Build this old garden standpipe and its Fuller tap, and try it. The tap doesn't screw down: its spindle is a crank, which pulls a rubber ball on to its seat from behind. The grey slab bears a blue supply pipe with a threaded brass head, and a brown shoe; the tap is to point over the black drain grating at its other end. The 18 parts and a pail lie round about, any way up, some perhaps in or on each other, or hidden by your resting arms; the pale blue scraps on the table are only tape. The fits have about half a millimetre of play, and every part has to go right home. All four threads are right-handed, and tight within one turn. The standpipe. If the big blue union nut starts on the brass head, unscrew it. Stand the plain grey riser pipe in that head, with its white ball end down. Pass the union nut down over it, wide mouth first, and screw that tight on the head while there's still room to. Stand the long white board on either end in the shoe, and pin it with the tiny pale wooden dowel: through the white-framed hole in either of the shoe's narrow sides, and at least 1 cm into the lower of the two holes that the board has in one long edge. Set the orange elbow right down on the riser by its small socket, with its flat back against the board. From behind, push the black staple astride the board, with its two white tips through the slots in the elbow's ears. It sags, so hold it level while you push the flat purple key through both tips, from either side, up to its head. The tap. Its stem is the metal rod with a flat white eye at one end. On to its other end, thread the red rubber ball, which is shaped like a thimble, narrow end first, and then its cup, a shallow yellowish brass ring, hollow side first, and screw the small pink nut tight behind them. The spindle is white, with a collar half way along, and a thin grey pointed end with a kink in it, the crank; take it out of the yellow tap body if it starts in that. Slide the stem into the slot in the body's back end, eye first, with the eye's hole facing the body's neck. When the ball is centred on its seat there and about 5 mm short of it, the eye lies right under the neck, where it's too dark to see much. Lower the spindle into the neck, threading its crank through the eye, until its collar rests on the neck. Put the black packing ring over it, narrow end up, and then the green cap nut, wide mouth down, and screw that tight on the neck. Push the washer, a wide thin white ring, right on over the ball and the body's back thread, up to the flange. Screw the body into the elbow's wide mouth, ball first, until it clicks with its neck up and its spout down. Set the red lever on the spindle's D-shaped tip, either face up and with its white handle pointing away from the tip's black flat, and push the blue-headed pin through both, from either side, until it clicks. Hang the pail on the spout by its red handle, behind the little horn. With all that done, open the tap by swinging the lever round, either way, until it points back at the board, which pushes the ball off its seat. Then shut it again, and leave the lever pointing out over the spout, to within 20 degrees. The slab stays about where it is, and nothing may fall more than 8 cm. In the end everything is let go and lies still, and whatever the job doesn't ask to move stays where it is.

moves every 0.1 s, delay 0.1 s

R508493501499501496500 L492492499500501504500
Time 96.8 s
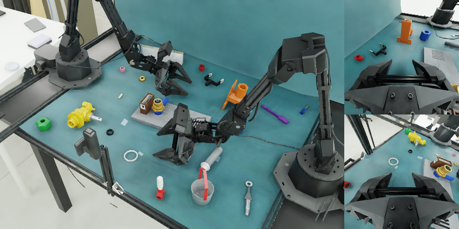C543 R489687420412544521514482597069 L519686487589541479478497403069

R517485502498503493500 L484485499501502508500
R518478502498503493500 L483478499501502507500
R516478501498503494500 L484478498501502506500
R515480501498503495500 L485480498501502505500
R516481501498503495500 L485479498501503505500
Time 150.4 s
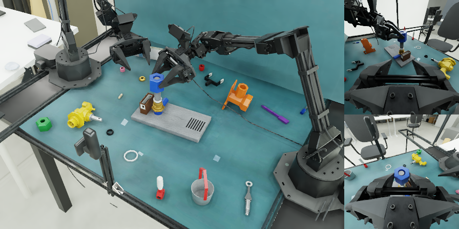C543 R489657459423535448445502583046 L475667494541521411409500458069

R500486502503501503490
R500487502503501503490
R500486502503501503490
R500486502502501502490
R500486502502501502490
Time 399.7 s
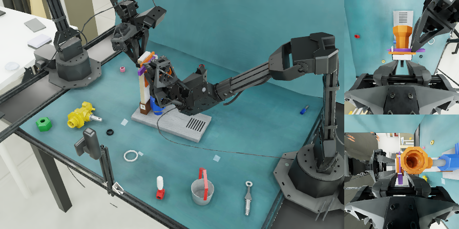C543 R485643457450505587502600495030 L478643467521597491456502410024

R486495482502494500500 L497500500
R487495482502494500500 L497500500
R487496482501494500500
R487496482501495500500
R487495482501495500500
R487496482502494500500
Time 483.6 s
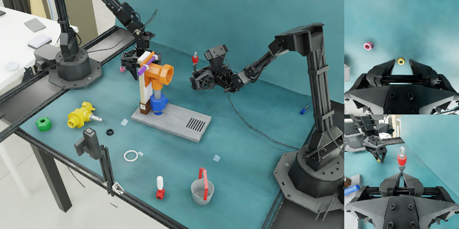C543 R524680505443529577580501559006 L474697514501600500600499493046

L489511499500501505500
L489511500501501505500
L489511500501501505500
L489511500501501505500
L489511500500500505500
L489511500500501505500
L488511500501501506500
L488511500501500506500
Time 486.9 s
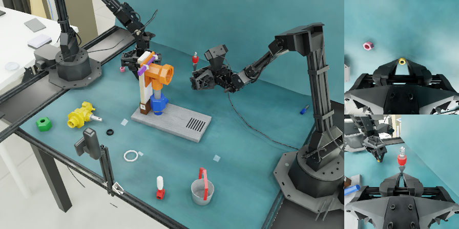C543 R524680505443529577580502559006 L475697514501600501600499493026

L489511500500501505500
L489511500501501505500
L489511500501500505500
L489511500501500505500
L489511500500501505500
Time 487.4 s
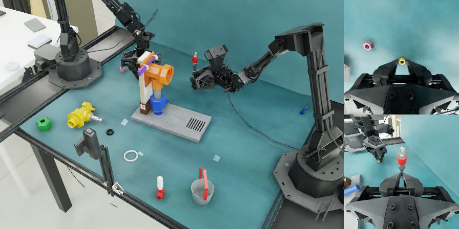C543 R524680505443529577580502559006 L475697513501600501600499493026

L489503501500501505500
L488495500500501506500
L494487500500500505500
L502483499500499503500
L515478497500498502500
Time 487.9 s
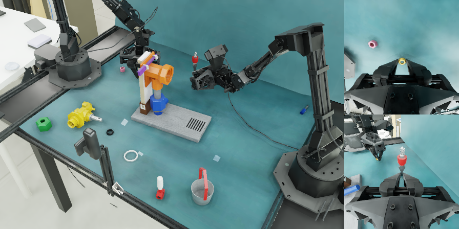C543 R524680505443529577580502559006 L474692513499600500600501493026

L524474496500497502500
L524479496500497502500
L519486496500498503500
L517490496500498503500
L518492496500498504500
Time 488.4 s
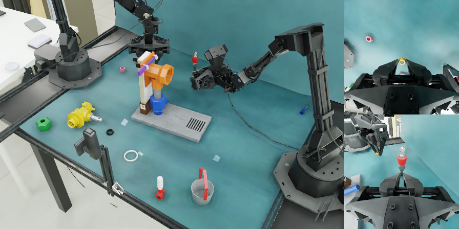C543 R524680505443529577580502559006 L485680512501600500600499497026

L518493496500498504500
L517493495500499504500
L517494495500499503500
L516495496500499503500
L517494496500498503500
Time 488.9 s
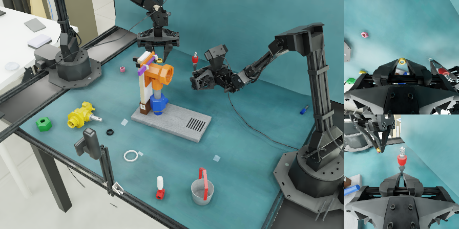C543 R524680505443529577580502559006 L493672511501600499600499500026

L517494495500498503500
L519493495500498503500
L520493495500499503500
L519494495500499503500
L518495495500499503500
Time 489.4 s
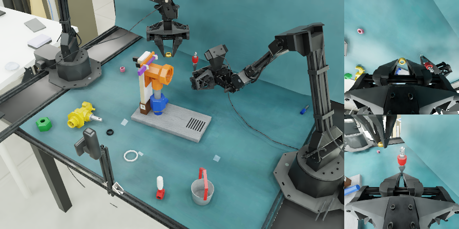C543 R524680505443529577580502559006 L502665509501600498600499503026

L517495495500498503500
L518495495500498503500
L520494495500498503500
L521493495500499503500
L521493495500499503500
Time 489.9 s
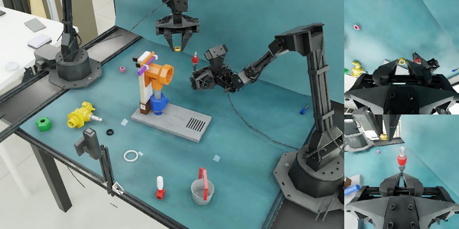C543 R524680505443529577580502559006 L510658508501600498600499506026

L521492495500498502500
L527489494500497502500
L534484493500497502500
L528492493500498503500
L520501494
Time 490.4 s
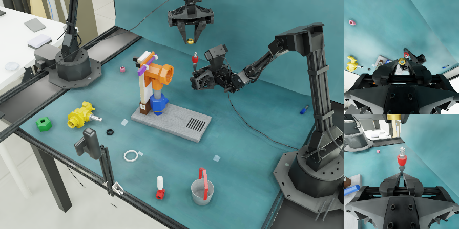C543 R524680505443529577580502559006 L522649506502600497599498511026

L512507495
L507512497
L503515498
L502517498
L501519497
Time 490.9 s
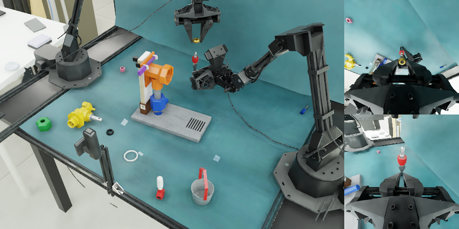C543 R524680505443529577580502559006 L525649506502600497599498511026

L499520498
L499518498500500503500
L498516498500500503500
L498514498501500503500
L498512498501500503500
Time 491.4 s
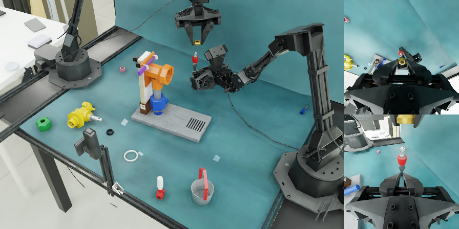C543 R524680505443529577580502559006 L526651505503600497599498511026

L498511498501500503500
L498511498501500503500
L498511498501500504500
L498511499501500503500
L499511499501500503500
L499511499501501503500
L499511499501501503500
L499511499501500503500
L499511499
L498517498
L498522498
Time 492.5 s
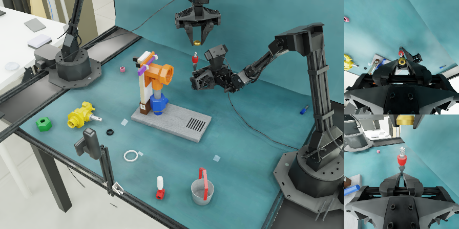C543 R524680505443529577580502559006 L526652505502600497599498512026

L497525497502501502500
L497521498
L497518498
L497516499
L497515499
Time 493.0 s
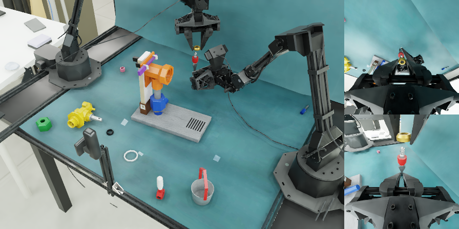C543 R524680505443529577580502559006 L526657505503600498599498511026

L498509500
L498503501
L498503501
L500503500
L501504500
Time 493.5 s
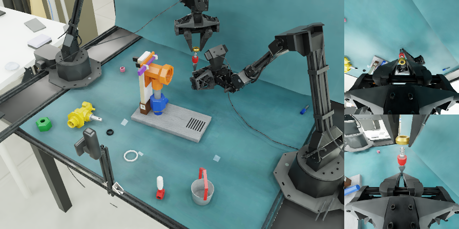C543 R524680505443529577580502559006 L525657505502600498599499511026

L501504500
L500505500
L500505500
L500505500
L500505500
L500505500
L500505500
L500505500
L500506499
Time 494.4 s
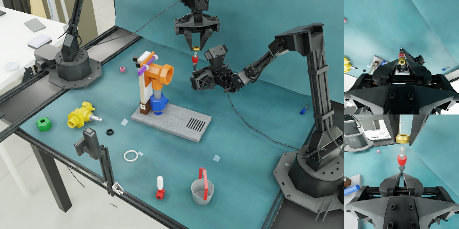C543 R524680505443529577580502559006 L525657505502600498599499511026

L500504500
L500504500
L500504500
L500504499
L500504499
L500504499
L500503500
L500502500
hold
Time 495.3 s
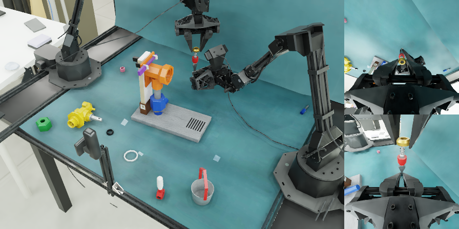C543 R524680505443529577580502559006 L525658505501600498599499511026

hold
hold
L499500499
L499500499500499500500
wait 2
L499502499
L499504500
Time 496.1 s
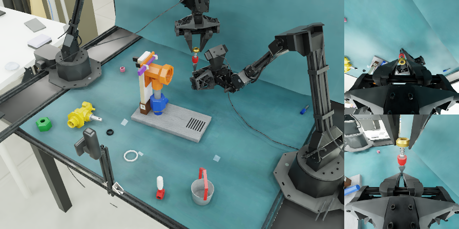C543 R524680505443529577580502559006 L525658505501600499599499512026

L498504500
L498503500
L497503500
L498502500
L497502500
L497502500
L498502500
L498502500
L498501500
L498501500
L498501500
L498501500
L499501500
L499501501
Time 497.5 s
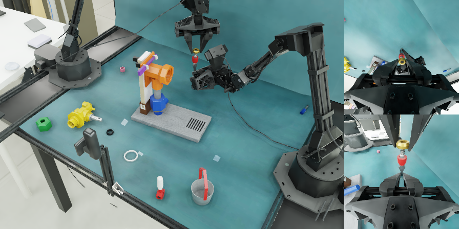C543 R524680505443529577580502559006 L525659505501600499599499512026

hold
hold
hold
L499503500
L499503500
L500503500
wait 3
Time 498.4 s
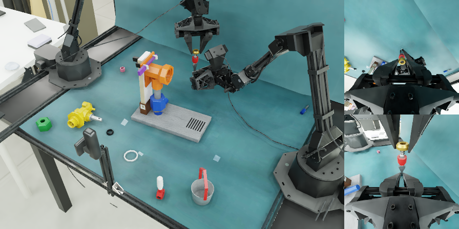C543 R524680505443529577580502559006 L525660505501600499599499512026

L499500500
L498500501
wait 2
L500501500
L500503500
hold
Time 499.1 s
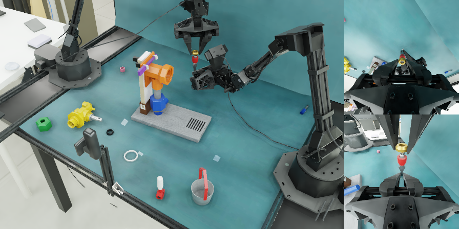C543 R524680505443529577580502559006 L524661505500600499599500512026

hold
hold
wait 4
L500503500
L500506500
L501507500
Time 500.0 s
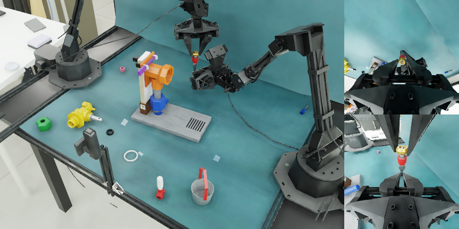C543 R524680505443529577580502559006 L525662505501600499599500512026

L501508499
L501510499
L500511499
L500509500
L500508500
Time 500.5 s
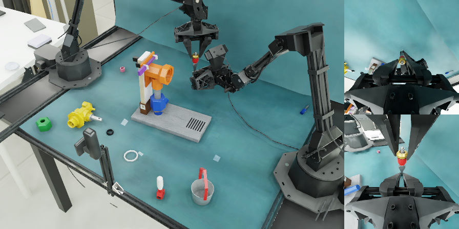C543 R524680505443529577580502559006 L525665505501600498599499512026

L500505500
L500505500
L500505500
L500504500
L500504500
L500504500
L500504500
L500504500
L500504500
L500504500
L500504500
L500503500
L500502500
L500502500
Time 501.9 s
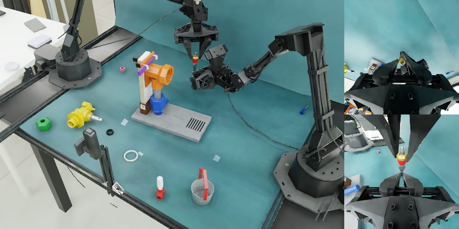C543 R524680505443529577580502559006 L525666504501600499599499512026

L500502500
L500502500
L500502500
L500502500
L500502500
L500502500
L500502500
hold
L500501500500500500514
L500501500500500500512
L500501500500500500508
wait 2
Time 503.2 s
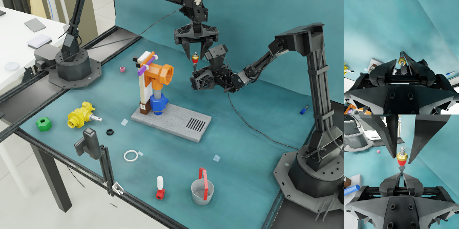C543 R524680505443529577580502559006 L525666504501600499599500512037

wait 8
L500488500
L500478500
L500473501
L501472501
L488475505499502497500
L475476510499503497500
